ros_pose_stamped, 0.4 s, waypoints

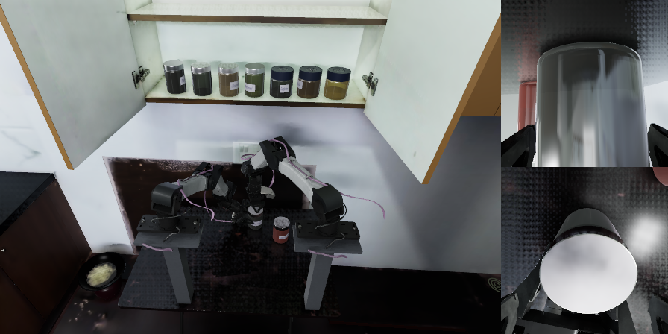R 415 -14 145, 0 0 -100, -96 -27 0, 90. L 413 0 60, -3 -82 -57, 100 -5 2, 77. Camera -650 -41 1141, 81 4 -58, 5 -100 0
right_pose: {position: {x: 0.4155, y: -0.0138, z: 0.1448}, orientation: {x: -0.797, y: 0.604, z: 0.000, w: 0.001}}
right_gripper: {position: 0.0896}
left_pose: {position: {x: 0.4132, y: -0.0004, z: 0.0603}, orientation: {x: 0.644, y: 0.608, z: -0.331, w: 0.326}}
left_gripper: {position: 0.0769}

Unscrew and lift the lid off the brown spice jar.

right_pose: {position: {x: 0.4121, y: -0.0132, z: 0.1243}, orientation: {x: -0.798, y: 0.603, z: 0.000, w: 0.000}}
left_pose: {position: {x: 0.4158, y: 0.0003, z: 0.0614}, orientation: {x: 0.643, y: 0.610, z: -0.330, w: 0.326}}
left_gripper: {position: 0.0359}
